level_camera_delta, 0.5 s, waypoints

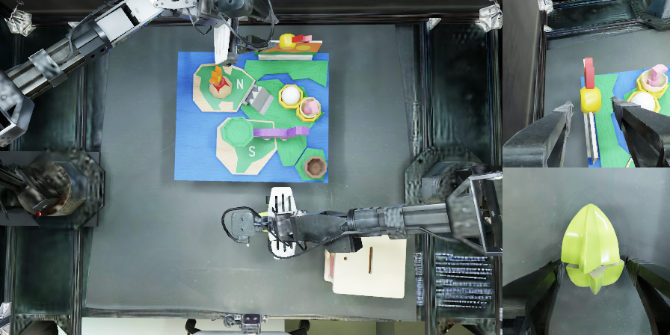R 36 840 -80, -23 97 -3, -2 3 100, 58. L 25 630 288, 88 48 -2, -5 6 -100, 35. Camera 861, -2 100 5, 100 2 0

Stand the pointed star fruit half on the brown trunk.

R501500499499500501458 L500500500500500500499
